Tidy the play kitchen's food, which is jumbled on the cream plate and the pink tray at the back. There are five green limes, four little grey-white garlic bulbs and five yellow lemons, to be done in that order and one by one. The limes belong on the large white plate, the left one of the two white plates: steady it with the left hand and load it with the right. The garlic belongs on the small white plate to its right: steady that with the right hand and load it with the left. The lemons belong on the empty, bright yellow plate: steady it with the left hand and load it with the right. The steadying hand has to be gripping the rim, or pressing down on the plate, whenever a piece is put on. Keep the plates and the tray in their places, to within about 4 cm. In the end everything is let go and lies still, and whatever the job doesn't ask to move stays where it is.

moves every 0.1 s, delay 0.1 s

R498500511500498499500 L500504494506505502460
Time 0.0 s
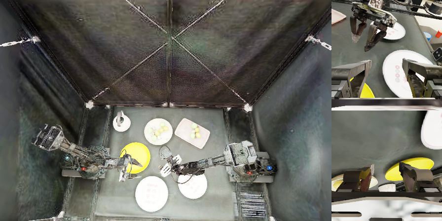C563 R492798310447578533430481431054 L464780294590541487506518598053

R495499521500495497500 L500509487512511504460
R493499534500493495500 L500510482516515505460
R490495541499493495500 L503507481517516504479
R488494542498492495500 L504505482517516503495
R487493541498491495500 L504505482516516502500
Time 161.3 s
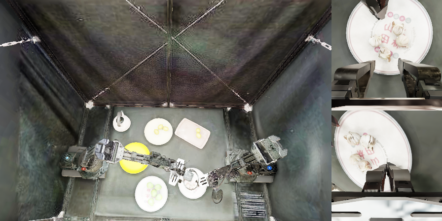C563 R550811283464592486586538533000 L523802290544588483540498592039

R504477501 L462491516505506500500
R502471506498505501500 L462493516505506500500
R500472513496511503500 L462494515505506500500
R500479518495517504500 L462495515506507501500
R502486521494521503500 L461497515506507501500
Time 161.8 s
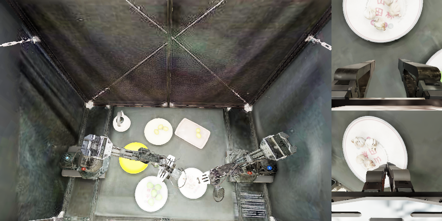C563 R552803287465593487589537525000 L507800296541590485549492586039

R503492521494521503500 L460499515506507502462
R503494521495521503500 L460500515506507502462
R503496519495521503500 L460501516506508502476
R502497519495521503500 L460501516507508501495
R502498518495521504500 L459503516507508502500
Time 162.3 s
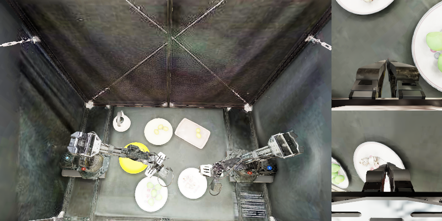C563 R553799296457590493590542487000 L489799302537592489561484577000

R502499518495521504500 L459504515507508502500
R501500517495520504540 L459505514506508502500
R501500517495520503540 L459505515507508502500
R501500517495520503539 L460506516507508503500
R502500517495520503520 L459508515507508503500
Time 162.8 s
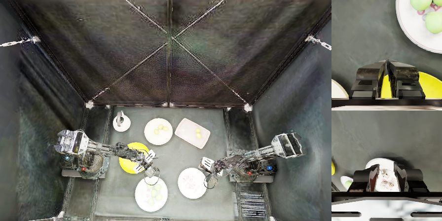C563 R553799304451587501577543454042 L473799307535593494572477566000

R501499516495520504507 L458508515506507503500
R501499516495520504500 L458509515506507503500
R501500515496519503500 L458509514506507503500
R501500516495520503500 L457510514506507504500
R502500516496520503500 L457511514506506504500
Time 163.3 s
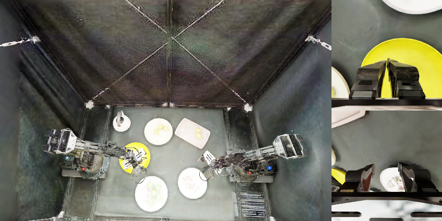C563 R553799311449585510555541427049 L457800313533594499580472554000

R502500516495520503500 L457512514506506504500
R502500515496519503500 L457512514505506504500
R502500516495520503500 L456513514505506504500
R502501516496520502500 L456514513504505504500
R502501516495521502500 L456514513504504504500
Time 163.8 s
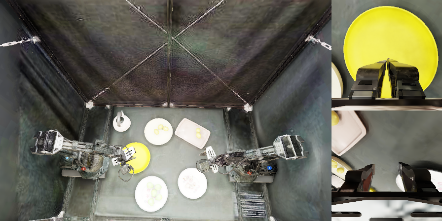C563 R554799318450584519525536410049 L441802319532595504585469542000

R501501516495520503500 L469512508502502504500
R499499517495521503500 L481510504500500504500
R499499516496521503500 L488509500499499504500
R498498516496521503500 L489509500499499504500
R497497516495520504500 L491508500499499504500
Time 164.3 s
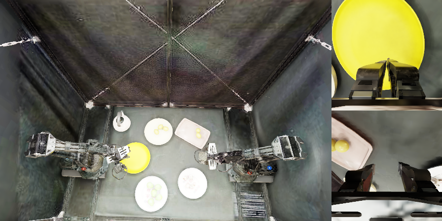C563 R556800324454585528495529404049 L436803321533594505586468539000

R497497518495521504500 L491508500499499504500
R498497517495521504500 L493506500499499503500
R498498517495521503500 L495504499
R497497518495521504500 L497502500
R498498518495522504500
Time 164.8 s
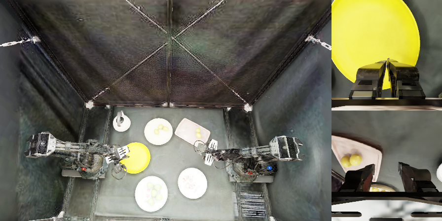C563 R556800332462585535460519410049 L433804321530595505587471541000

R498497519495522504500
R497497519495522504500
R498497520495522504500
R498497521495521504500
R498497521495520504500
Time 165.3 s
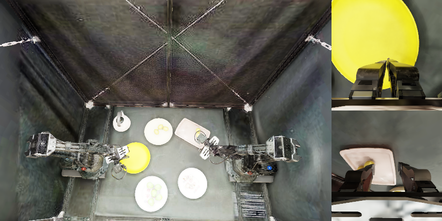C563 R556799340470587539432510427049 L433805321530595505587471541000

R498497520496519503500
R497497516497515503500
R497498513497511502500
R497497512498509502500
R497497511499508502500
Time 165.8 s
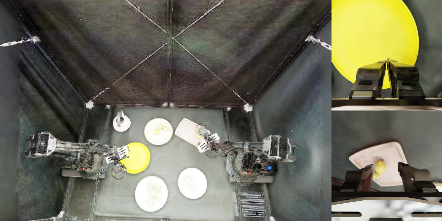C563 R557799347477589540417503444049 L433805321530595505587471541000

R496497510499507502500
R496497510499507502500
R497497511499507502500
R497497508499505502500
R497497505
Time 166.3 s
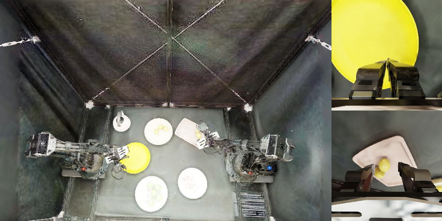C563 R557800350480589540412501453049 L433805321530595505587471541000

R496496503
R496497502
R495496502
R495496502
R496497502
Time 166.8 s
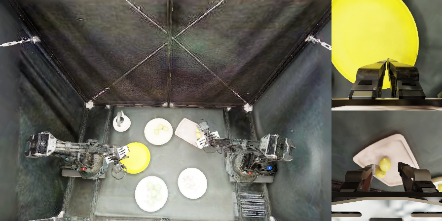C563 R557799351479589540411500454049 L433805321530595505587471541000

R498499501
hold
hold
hold
R497507509501500500500 L503509500
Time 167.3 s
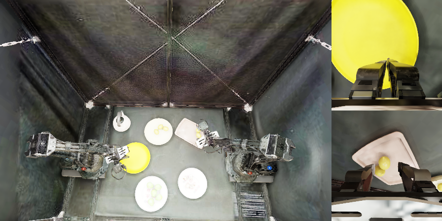C563 R556799351479589540411500454049 L433805321530595505587471541000

R495515519 L506517501501501500500
R495522522 L504519501
R495526519 L503515500
R494525513 L500510499
R495521511 L500508499
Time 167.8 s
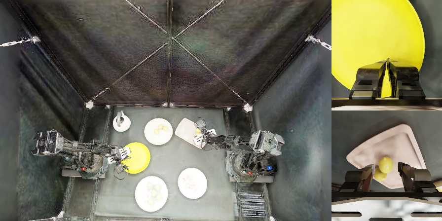C563 R554808358479589541411500454049 L435811321530595505587471540000

R497512506 L497506499
R500505503 L495506498
L493505498
L491506498
L491506498
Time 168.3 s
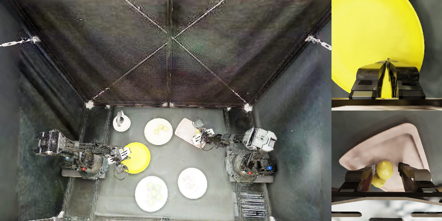C563 R553811359479589541412501452049 L435812321531595506586469540000

L489507497
L489507497
L489507497500500503500
R501500500500500500460 L490507498500500504500
R501500500500500500460 L490507498500500504500
